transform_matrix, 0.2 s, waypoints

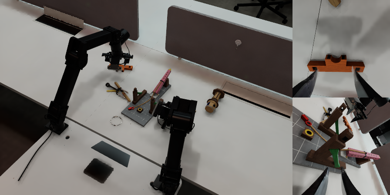R 326 -90 64, 41 85 -32, 70 -8 71, 21. L 487 274 57, 15 7 -99, -39 92 1, 65. Camera -491 -472 1125, 58 33 -74, 50 -86 0
right matrix: -0.580 0.703 0.412 0.326 0.515 -0.077 0.854 -0.090 0.632 0.707 -0.317 0.064; gripper: 0.021
left matrix: -0.908 -0.391 0.150 0.487 -0.385 0.920 0.069 0.274 -0.165 0.005 -0.986 0.057; gripper: 0.065

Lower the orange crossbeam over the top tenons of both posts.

right matrix: -0.580 0.700 0.416 0.326 0.518 -0.078 0.852 -0.089 0.629 0.709 -0.318 0.064; gripper: 0.022
left matrix: -0.907 -0.390 0.158 0.495 -0.384 0.921 0.068 0.273 -0.172 0.002 -0.985 0.024; gripper: 0.066
